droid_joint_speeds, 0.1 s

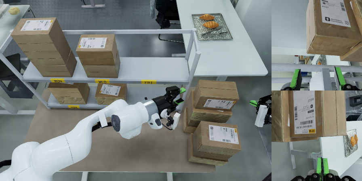R joints -7 -43 -34 -129 25 121 -140, 390 -677 425, 76 27 -60, 64 -9 77, 0. L joints -66 30 9 -80 3 187 70, 443 -377 414, 50 -83 -23, -34 5 -94, 54. Camera -7 -210 1118, 56 6 -82, 2 -100 -6

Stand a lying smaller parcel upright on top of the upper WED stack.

[0.19, 0.21, -0.07, -0.13, 0.14, 0.32, -0.24, 1.00, 0.16, 0.35, -0.10, 0.30, 0.02, 0.07, -0.01, 0.35]
